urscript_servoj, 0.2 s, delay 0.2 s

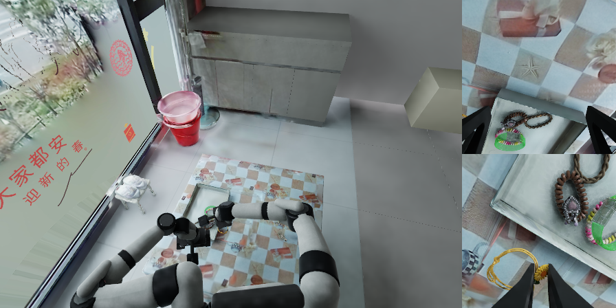R joints -65 7 -84 -83 14 51 -43, 427 80 80, 8 11 -99, 97 21 10, 13. L joints -24 80 -32 -138 -36 -46 -77, 309 196 148, 2 4 -100, -2 100 4, 89. Camera -87 42 1148, 67 -3 -74, -9 -100 -3
servoj([-1.1362, 0.1277, -1.4695, -1.4479, 0.2375, 0.8823, -0.7438]) # right
rq_move(219) # right
servoj([-0.4216, 1.3951, -0.5516, -2.4026, -0.6259, -0.8075, -1.3445]) # left
rq_move(1) # left

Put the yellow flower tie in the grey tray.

servoj([-1.0827, -0.0963, -1.4154, -1.2044, 0.1578, 0.8460, -0.7991]) # right
rq_move(229) # right
rq_move(2) # left
